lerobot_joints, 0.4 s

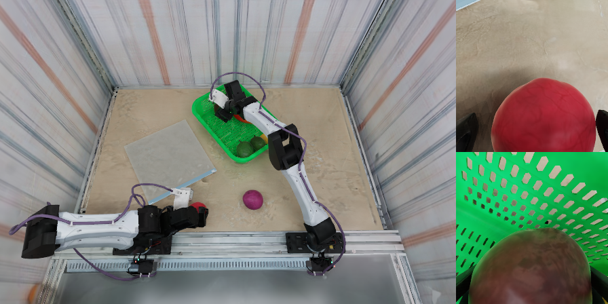R joints 28 153 134 -28 -7 -36, 587 28 42, 55 42 -72, 81 -48 34, 75. L joints -78 48 17 -29 -24 -68, 107 123 44, 49 -36 -79, -14 -93 34, 93. Camera -165 3 956, 49 0 -87, -1 -100 0
{"right_j1.pos": 27.9, "right_j2.pos": 152.9, "right_j3.pos": 134.1, "right_j4.pos": -27.7, "right_j5.pos": -6.5, "right_j6.pos": -35.7, "right_grip.pos": 79, "left_j1.pos": -78.5, "left_j2.pos": 47.5, "left_j3.pos": 16.8, "left_j4.pos": -29.3, "left_j5.pos": -24.0, "left_j6.pos": -68.3, "left_grip.pos": 97}

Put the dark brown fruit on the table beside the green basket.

{"right_j1.pos": 27.9, "right_j2.pos": 148.4, "right_j3.pos": 129.9, "right_j4.pos": -27.9, "right_j5.pos": -6.6, "right_j6.pos": -35.5, "right_grip.pos": 73, "left_j1.pos": -78.3, "left_j2.pos": 43.7, "left_j3.pos": 20.4, "left_j4.pos": -36.8, "left_j5.pos": -23.9, "left_j6.pos": -68.5, "left_grip.pos": 99}
